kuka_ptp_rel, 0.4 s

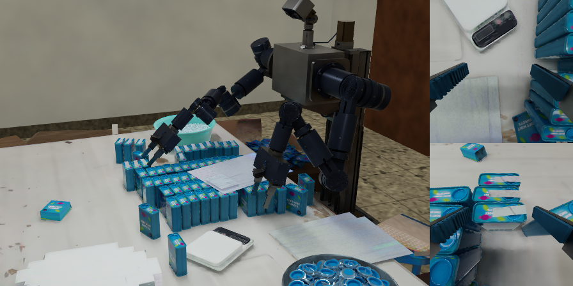R joints 154 -108 18 40 14 -62 -115, 665 -111 112, 71 1 -71, 2 -100 0, 91. L joints -108 -77 117 -135 -16 128 -36, 397 420 134, 30 0 -95, -2 -100 0, 91. Camera 1040 1739 864, -32 -88 -34, -94 34 0

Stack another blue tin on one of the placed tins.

R: PTP_REL {A1 -0.82, A2 -1.35, A3 2.83, A4 -2.01, A5 -2.47, A6 0.76, A7 -1.38}
R: GRIP(92.0)
L: GRIP(91.4)
